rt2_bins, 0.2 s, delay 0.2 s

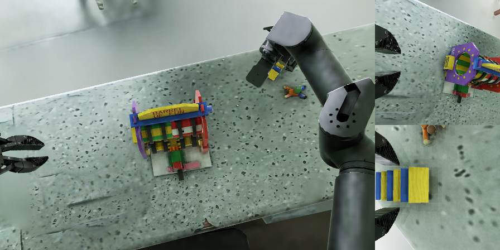R 638 -391 26, 23 -27 -93, 74 67 -2, 67. L 401 300 212, 14 -56 -82, -97 -24 0, 27. Camera 148 -13 1018, 31 -5 -95, -17 -99 0

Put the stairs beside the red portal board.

0 128 128 128 127 128 128 89 128 128 128 128 128 128 186
